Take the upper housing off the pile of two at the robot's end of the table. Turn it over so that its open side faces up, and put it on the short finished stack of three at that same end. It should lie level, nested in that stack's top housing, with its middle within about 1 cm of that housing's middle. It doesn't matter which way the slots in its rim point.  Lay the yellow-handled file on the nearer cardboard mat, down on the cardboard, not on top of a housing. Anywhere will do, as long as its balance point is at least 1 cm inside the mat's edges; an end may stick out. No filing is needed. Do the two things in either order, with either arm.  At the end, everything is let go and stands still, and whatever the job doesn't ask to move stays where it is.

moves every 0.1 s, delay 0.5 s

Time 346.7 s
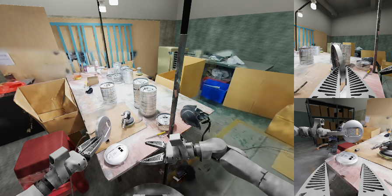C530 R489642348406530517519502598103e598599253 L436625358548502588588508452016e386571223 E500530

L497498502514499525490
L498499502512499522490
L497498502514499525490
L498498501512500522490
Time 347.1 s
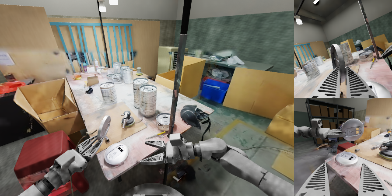C530 R489642348406530517518501598103e598599253 L436624358547502588578546457016e387572222 E500530

L497497502515499526490
L499498501512499522490
L498496502517499529490
L498499501522500541490
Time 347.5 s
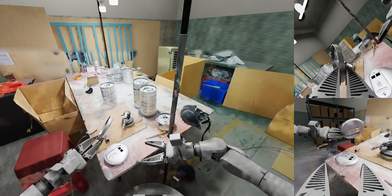C530 R489642348406530517518501598103e598599253 L436625358547502588554578469016e389573219 E500530

L497496502516499528490
L498494502506498507490
L499497501
hold
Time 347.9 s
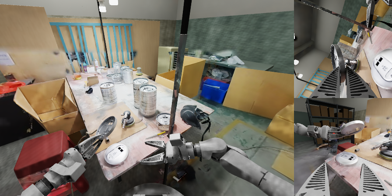C530 R489642348406530517518501598103e598599253 L436625358547502588520597487016e390574216 E500530

hold
hold
hold
hold
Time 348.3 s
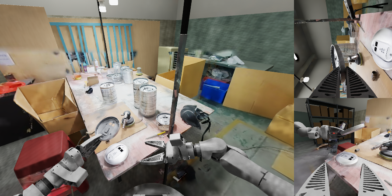C530 R489642348406530517518501598103e598599253 L435624358545501589496600501016e391574214 E500530

hold
L513502508498502502490
L525503516497503503490
L529499522497503504490
L519496517498502502490
L519495517499502502490
L525500520497502503490
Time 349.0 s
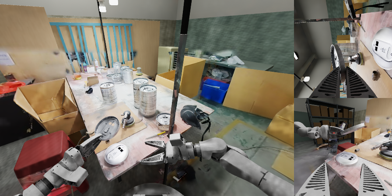C530 R489642348406530517518501598103e598599253 L437625359546503589495600499016e391575215 E500530

L529497523497502503490
L520495518
L519495518499502502490
L525499521497503503490
